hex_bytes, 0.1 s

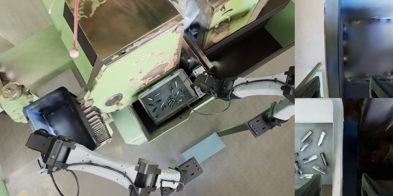R 144 969 321, -38 81 45, 82 7 57, 46. L -362 751 -18, -32 94 -12, -49 -6 87, 56. Camera 1274, -10 96 25, 99 10 0

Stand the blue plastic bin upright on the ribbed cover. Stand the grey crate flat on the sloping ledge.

8068047B17F681D80487380F7FB7B48058318056EB
